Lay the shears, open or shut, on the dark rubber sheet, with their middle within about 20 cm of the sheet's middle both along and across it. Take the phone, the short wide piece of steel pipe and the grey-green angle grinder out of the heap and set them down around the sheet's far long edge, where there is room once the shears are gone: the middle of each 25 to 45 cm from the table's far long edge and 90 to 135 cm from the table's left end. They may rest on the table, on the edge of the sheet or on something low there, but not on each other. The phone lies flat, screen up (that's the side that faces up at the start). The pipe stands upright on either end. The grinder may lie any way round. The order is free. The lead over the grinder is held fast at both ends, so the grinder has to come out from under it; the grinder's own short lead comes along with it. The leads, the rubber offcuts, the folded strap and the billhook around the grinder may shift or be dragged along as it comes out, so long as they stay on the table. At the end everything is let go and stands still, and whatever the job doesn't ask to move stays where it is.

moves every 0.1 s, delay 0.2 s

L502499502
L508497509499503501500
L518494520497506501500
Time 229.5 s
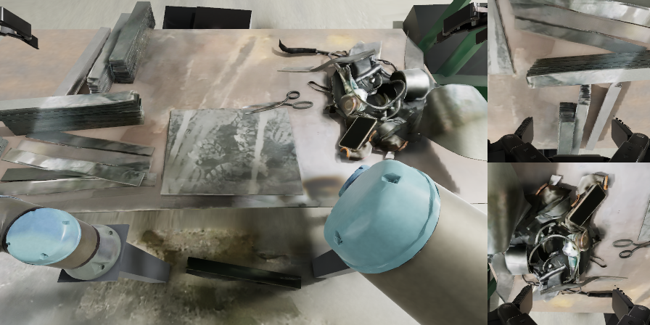C560 R624580380501587550400501499087 L373583375497587548400499496088

L529492532496510502500
L540491543495512502500
L551493551494515503500
L563496559493518503500
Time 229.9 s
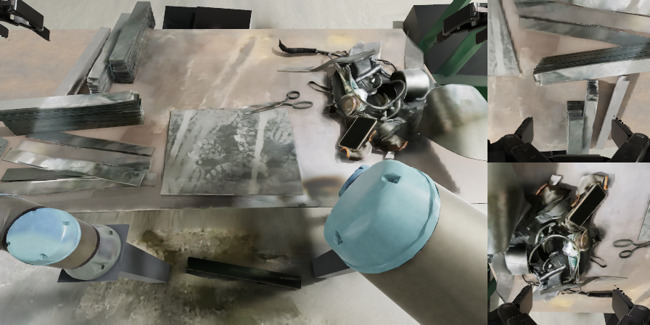C560 R624580380501587550400501499087 L380581383499589545400497504088

L575502564492520504500
L586509567491522504500
L597517567491523504500
L606528566491525504500
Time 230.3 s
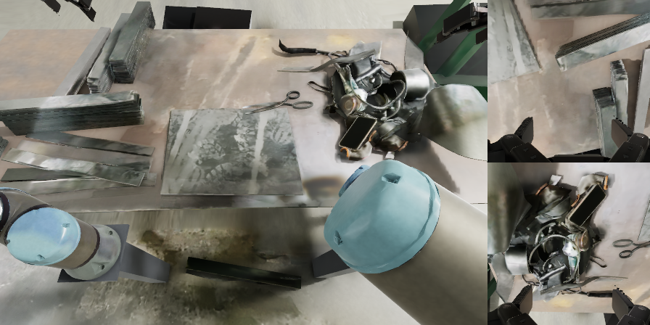C560 R624580380501587550400501499087 L403580404504593537404494527088

L615539561491525504500
L621550555490526505500
L625560545490525504500
L625570536491525504500
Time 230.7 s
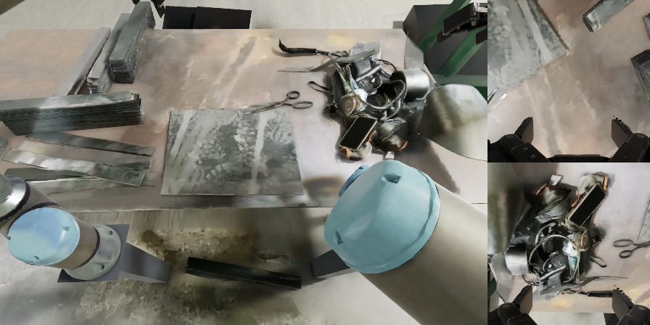C560 R624580380501587550400501499087 L442591427509597524417494555088

L623579524491524504500
L619585513491524504500
L611587502492523504500
L600587494492521503500
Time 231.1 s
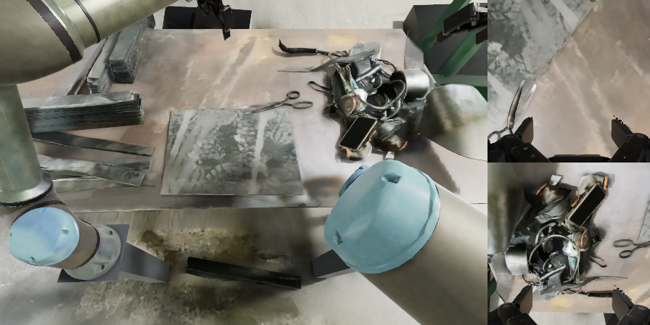C560 R624580380501587550400501499087 L487617440508599509439498579088

L588585487493519503500
L576579483493517502500
L563570480495514502500
L550558481496512502500
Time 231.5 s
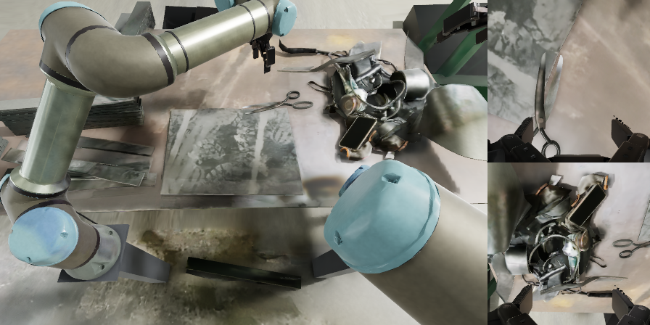C560 R624580380501587550400501499087 L523648437505600498461504592088

L536544484497509502500
L521527490498505501500
L509512496
L502503499
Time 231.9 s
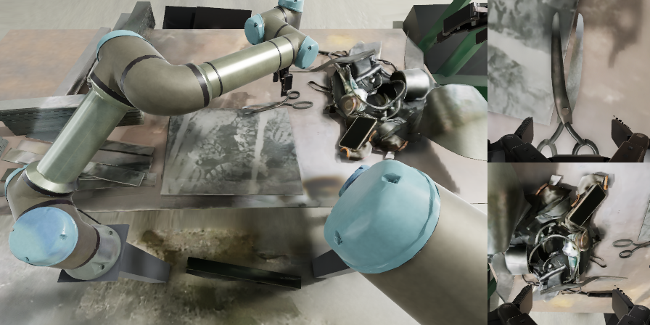C560 R624580380501587550400501499087 L540668431502600492474508596088

hold
hold
hold
L502514500
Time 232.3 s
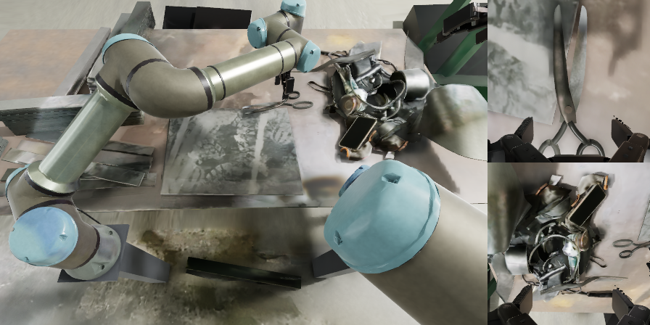C560 R624580380501587550400501499087 L541670431502600492475509596088

L504539499
L505551499
L503534498
L501511499
hold
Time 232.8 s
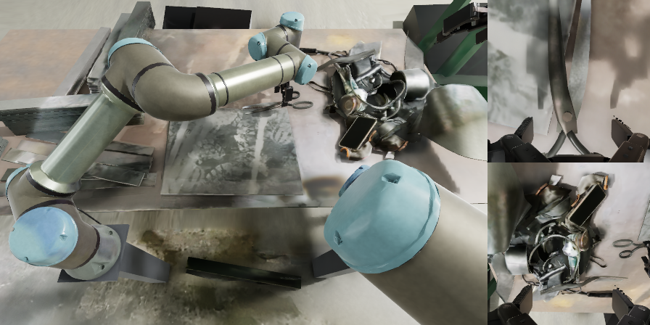C560 R624580380501587550400501499087 L542681431502600492475509596088

hold
hold
hold
L500499500500500500460
L500499500500500500460
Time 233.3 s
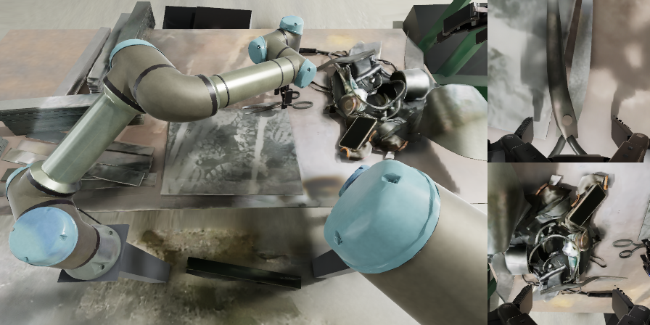C560 R624580380501587550400501499087 L542683430502600492475509596088

L500499500500500500460
L500499500500500500460
L500499501500500500460
L500499501500500500460
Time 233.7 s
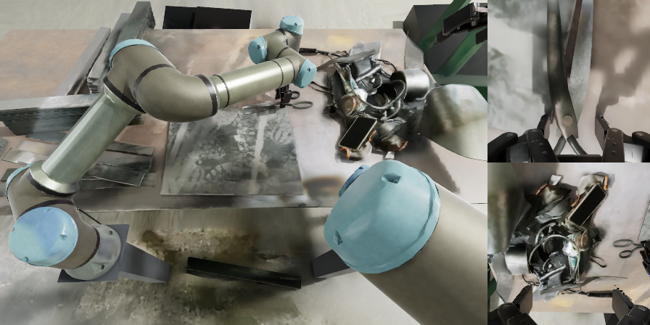C560 R624580380501587550400501499087 L542683430502600491475509596051

L500499501500500500466
L500501500500500500472
L500501500500500500472
L500501500500500500472
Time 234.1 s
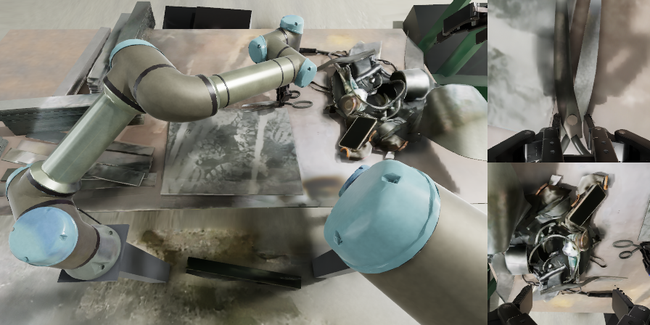C560 R624580380501587550400501499087 L542683430502600491475509596029

L496491495
L488474486
L485465482
L491473488
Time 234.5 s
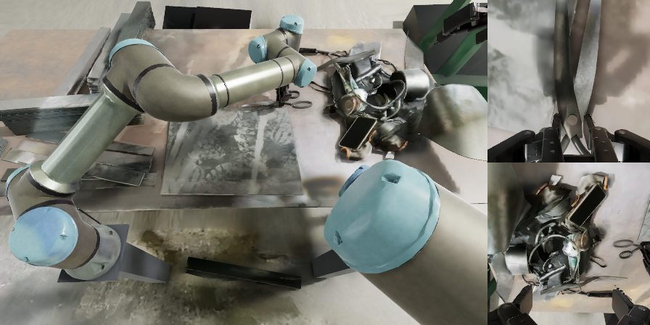C560 R624580380501587550400501499087 L541682429501600491475509596029

L498490496
hold
hold
hold
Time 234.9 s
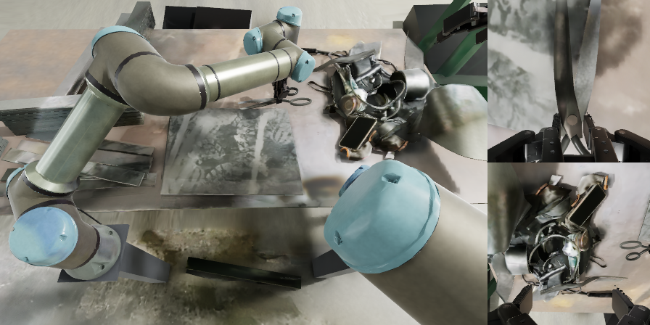C560 R624580380501587550400501499087 L538674426502600491475509596029

L499498498500501500490
L495498491500504500490
L489498481500508500490
L481498470500512500490
L474498462501515500490
L466499454501517500490
L460501449500518500490
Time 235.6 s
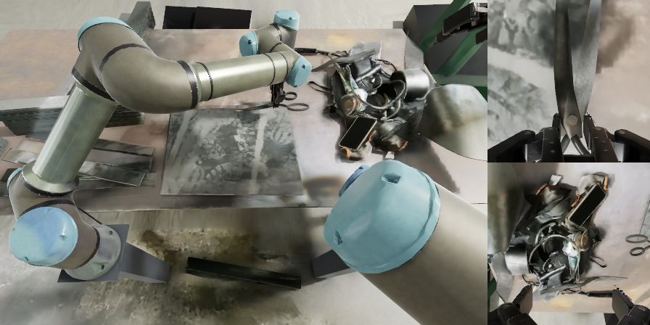C560 R624580380501587550400501499087 L533674418501600491485509598029

L455502447500519500490
L452504448500518500490
L452505451500517500490
L456506457500514500490
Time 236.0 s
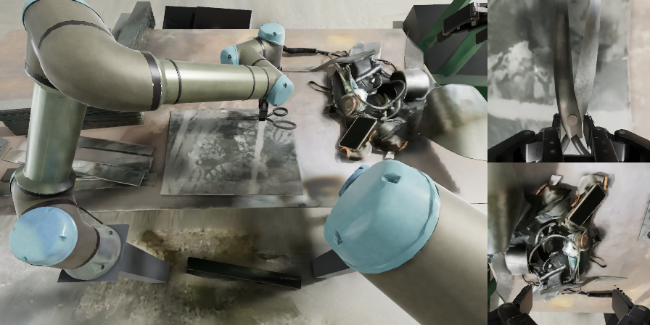C560 R624580380501587550400501499087 L518674400499600491508509599029

L465505466500511500490
L477504479500507500490
L490501492500503500490
L498501498
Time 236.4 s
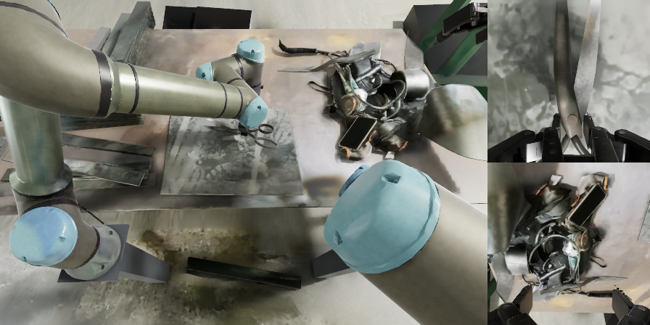C560 R624580380501587550400501499087 L503676385497600492524509597029

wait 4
L500505500
L500513500
L499517500
L499513500
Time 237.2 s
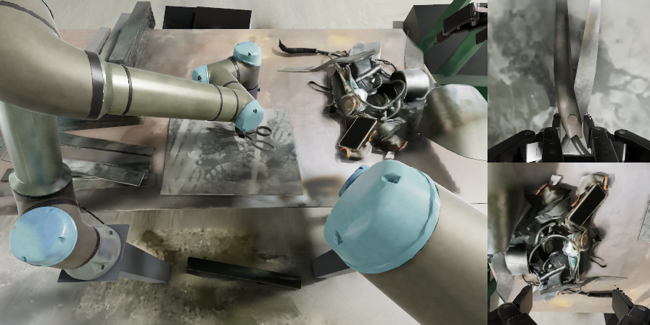C560 R624580380501587550400501499087 L502677384497600492526508596029

L499505500
hold
hold
hold
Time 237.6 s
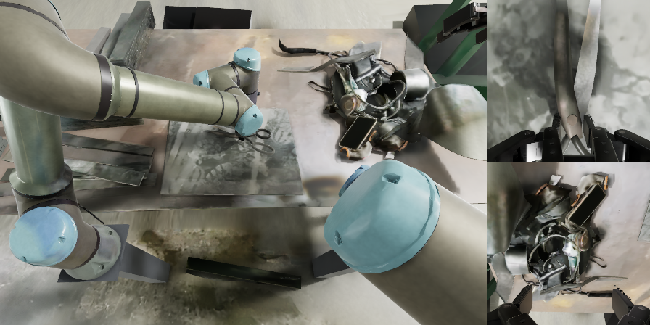C560 R624580380501587550400501499087 L502680384497600492526508596029

L500501500499500500540
L500501500499500500540
L500494500500500500540
L500488500500500500540
L500483500500500500538
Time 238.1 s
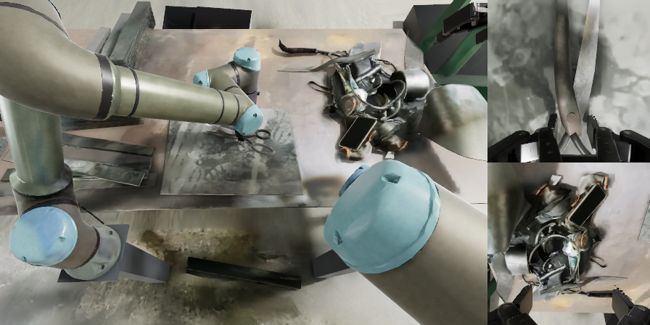C560 R624580380501587550400501499087 L502680384497600491526509596043

L501483500500500500525
L500483501500500500512
L500489501
L501495500
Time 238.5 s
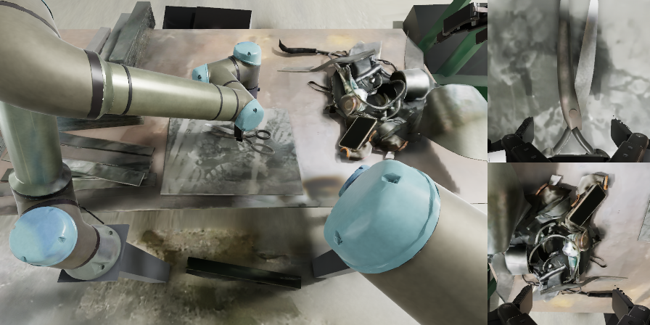C560 R624580380501587550400501499087 L502675384497600491526509596087

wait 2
L503499501500499499500
L512499503501497498500
L525498506501493496500
L538498507501489495500
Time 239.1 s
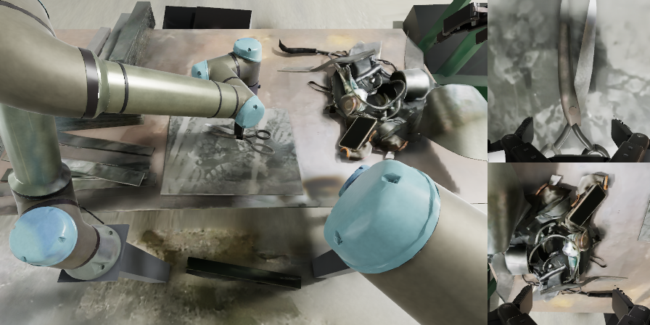C560 R624580380501587550400501499087 L502673384498600492525509596088

L550498508501485494500
L560498509501482493500
L568497510500479491500
L574496509498478489500
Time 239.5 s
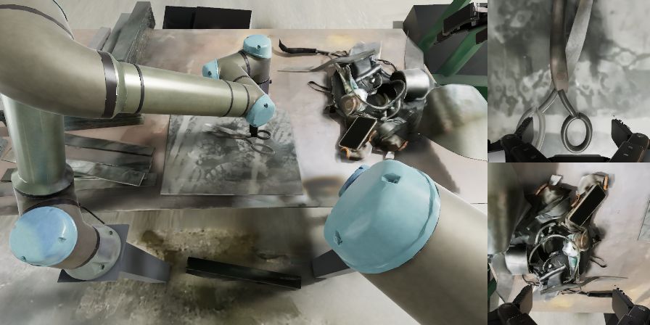C560 R624580380501587550400501499087 L517672387505600493511506599088

L578495506497477489500
L581495504496476488500
L581495501495475488500
L580495499493476488500
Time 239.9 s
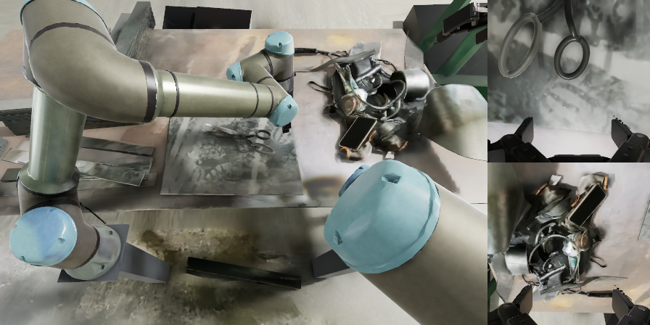C560 R624580380501587550400501499087 L544670390520598495484508598088

L577495496491477488500
L573494494491478488500
L567495492490480489500
L561495490490482490500
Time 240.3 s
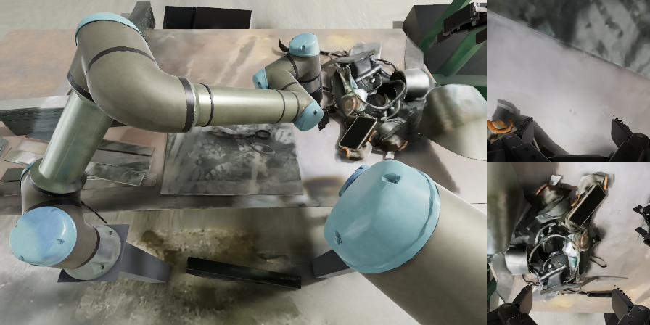C560 R624580380501587550400501499087 L572667390537593495457521588088

L553496490490484491500
L545497489491486492500
L536498491492490494500
L527499492494493495500
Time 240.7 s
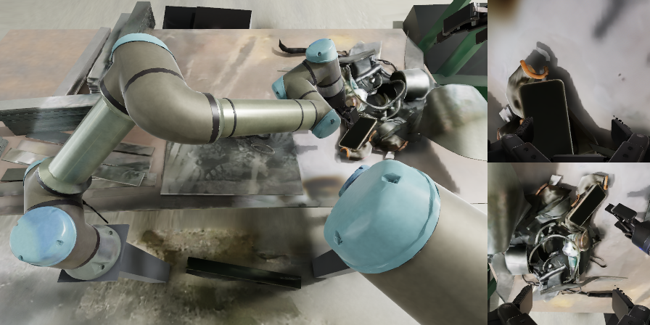C560 R624580380501587550400501499087 L594665386550587494443538573088

L516500495496496497500
L507501497498498499500
L502502499
L500503499
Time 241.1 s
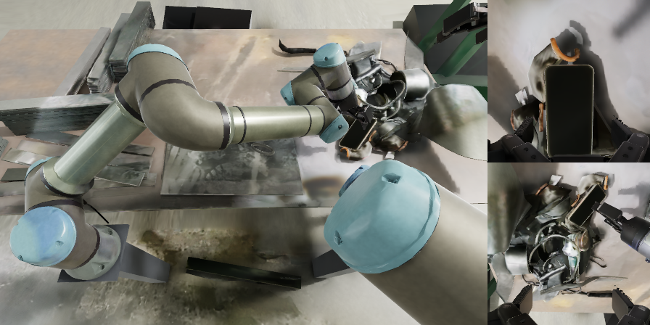C560 R624580380501587550400501499087 L603664384555583493439546565088

L500503499
L500502499
L500502500
hold
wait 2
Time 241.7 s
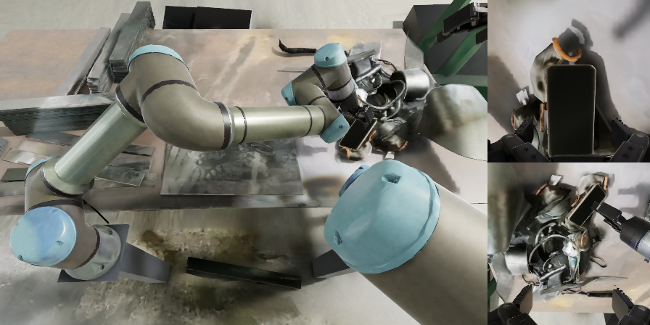C560 R624580380501587550400501499087 L603664384555583493439546565088

hold
L508511499
L523533496
L528543495
L519529496
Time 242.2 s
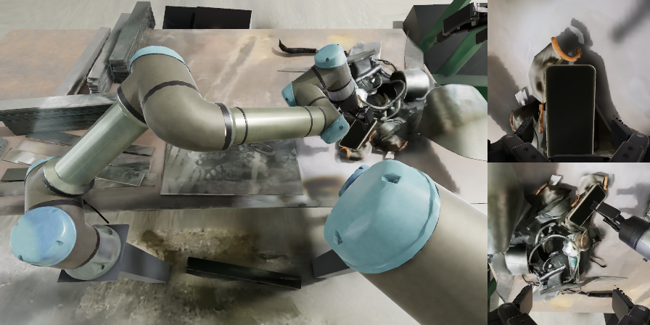C560 R624580380501587550400501499087 L605667384555583493439546564088

L505509499
hold
hold
hold
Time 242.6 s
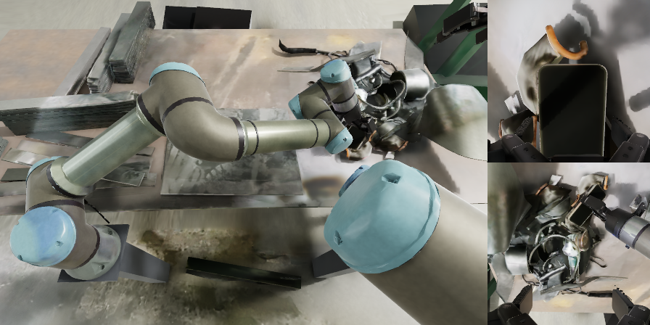C560 R624580380501587550400501499087 L610676383555583493439546564088

L500500500500500500460
L500500500500500500460
L500499500500500500460
L500500500500500500460
L500500500500500500460
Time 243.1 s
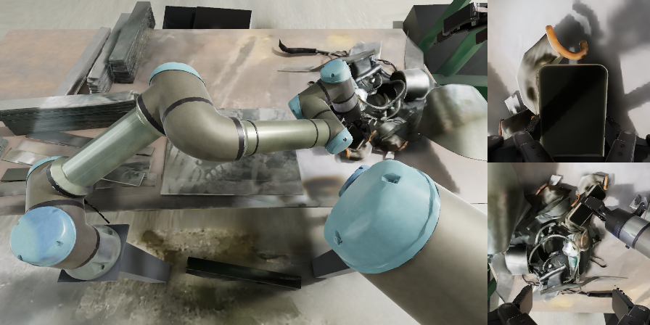C560 R624580380501587550400501499087 L610676383555583493439546564073

L500499500500500500460
L492484500500498502490
L473452501500495508490
L452423500501492513490
